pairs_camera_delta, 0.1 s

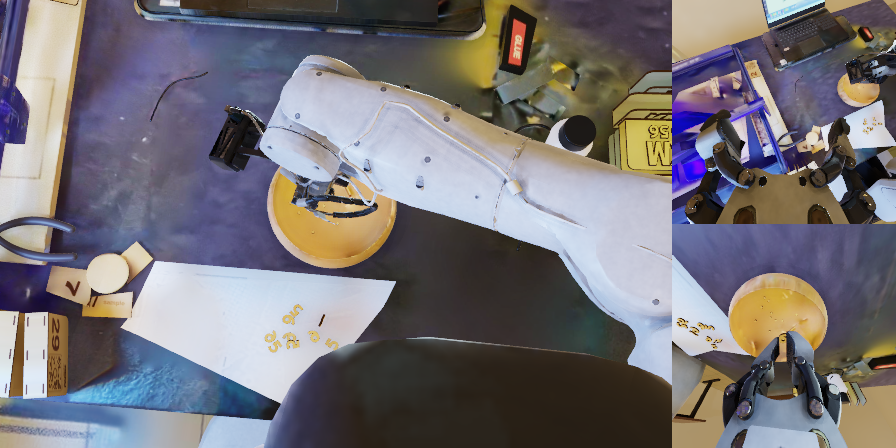R -16 -52 940, -1 19 98, 39 -90 18, 9. L -385 -79 708, 38 -62 69, 88 47 -7, 120. Camera 991, 0 -19 -98

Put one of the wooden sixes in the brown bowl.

R: position x=+7 y=-3 z=+37 rotation rx=-0.1 ry=+0.2 rz=+0.8 grip=-9
